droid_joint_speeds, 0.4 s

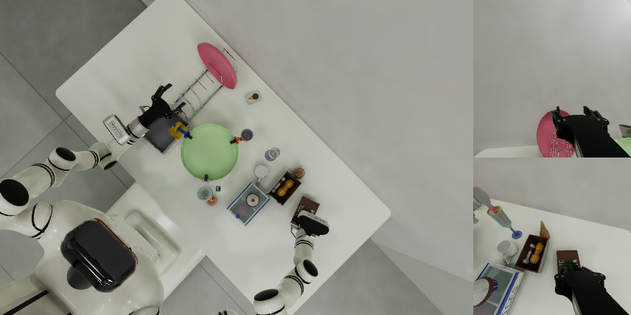R joints 62 74 -38 52 61 22 -104, 468 -370 55, 47 14 -87, 30 -95 1, 18. L joints -20 -120 -17 -18 102 88 2, 447 217 212, 94 -17 29, -18 -98 1, 67. Camera 368 -105 1354, 6 4 -100, 68 -73 1

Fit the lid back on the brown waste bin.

[0.06, -0.07, 0.05, 0.16, 0.04, -0.11, -0.05, 0.93, 0.00, 0.00, 0.00, 0.00, 0.00, 0.00, 0.00, 0.00]
